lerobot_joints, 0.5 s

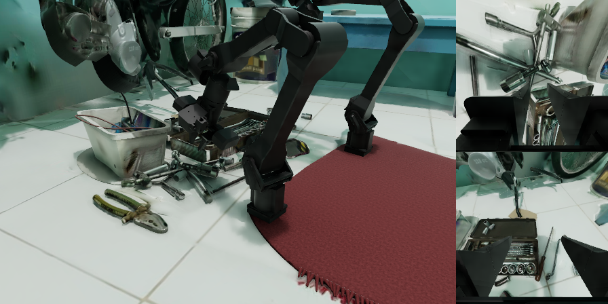R joints 1 71 74 -45 -1 1, 354 -217 289, 75 3 -66, 3 -100 -1, 86. L joints -11 65 39 -41 -9 -104, 250 210 92, 41 8 -91, 91 7 41, 28. Camera -348 712 409, 64 -66 -40, -72 -70 0
{"right_j1.pos": 1.4, "right_j2.pos": 70.6, "right_j3.pos": 73.9, "right_j4.pos": -44.5, "right_j5.pos": -0.7, "right_j6.pos": 0.7, "right_grip.pos": 100, "left_j1.pos": -10.9, "left_j2.pos": 65.0, "left_j3.pos": 39.2, "left_j4.pos": -41.1, "left_j5.pos": -9.1, "left_j6.pos": -103.7, "left_grip.pos": 32}

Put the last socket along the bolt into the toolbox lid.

{"right_j1.pos": 1.4, "right_j2.pos": 70.6, "right_j3.pos": 73.9, "right_j4.pos": -44.5, "right_j5.pos": -0.7, "right_j6.pos": 0.7, "right_grip.pos": 100, "left_j1.pos": -9.9, "left_j2.pos": 58.1, "left_j3.pos": 31.1, "left_j4.pos": -39.4, "left_j5.pos": -10.2, "left_j6.pos": -104.3, "left_grip.pos": 33}
